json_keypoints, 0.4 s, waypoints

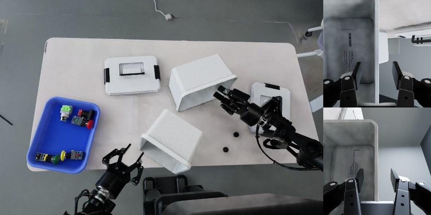R 423 -72 179, 62 78 -7, 8 3 100, 50. L 213 225 129, 78 -51 -36, 54 84 0, 50. Camera 144 194 865, 30 -8 -95, 0 -100 8
{"right": {"points": [348.5, -166.0, 186.8, 420.2, -73.1, 143.7, 425.6, -71.4, 213.5]}, "left": {"points": [119.2, 285.6, 171.8, 232.4, 254.0, 129.0, 194.1, 195.0, 129.1]}}

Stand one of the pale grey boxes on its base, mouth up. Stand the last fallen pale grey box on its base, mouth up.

{"right": {"points": [384.4, -138.3, 183.4, 456.1, -45.4, 140.5, 461.5, -43.7, 209.9]}, "left": {"points": [154.6, 260.5, 162.2, 267.4, 228.6, 119.3, 229.9, 170.6, 119.3]}}
